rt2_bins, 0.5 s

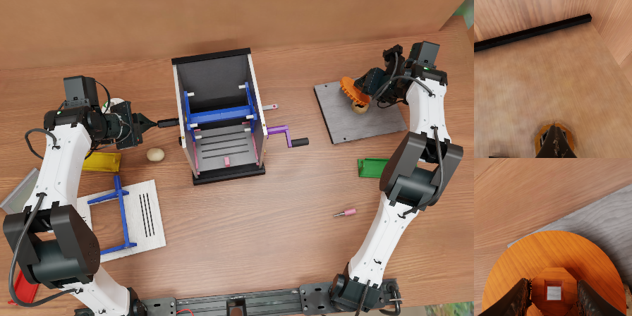R 542 -400 89, 52 34 -79, -21 -84 -50, 28. L 439 175 164, 31 -62 -72, 94 8 33, 0. Camera 54 -9 947, 34 -2 -94, -9 -100 -1

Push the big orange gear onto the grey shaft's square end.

0 117 167 141 170 177 103 255 128 128 128 128 128 128 255
